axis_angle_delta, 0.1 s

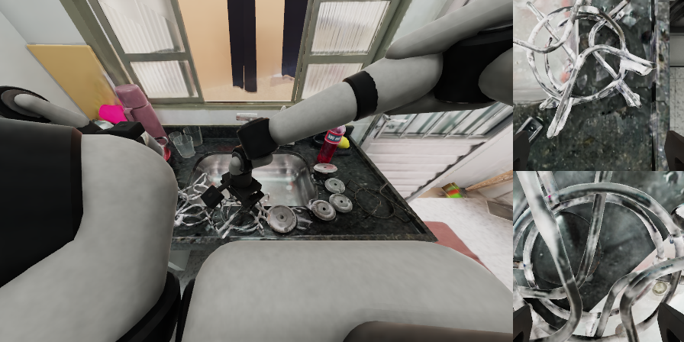R 311 100 99, -7 4 -100, 74 67 -2, 77. L 321 354 217, -1 -43 -90, -100 1 0, 80. Base. Camera 64 58 488, 69 -1 -72, 0 -100 1

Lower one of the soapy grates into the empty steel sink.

right position: -0.1 0.1 -1.0; rotation: 0.96 0.11 -0.25 0.3; gripper: 7.3
left position: 0.0 0.0 0.0; rotation: 0.20 0.94 0.29 0.1; gripper: 8.0
base: 0.0 0.0 0.0
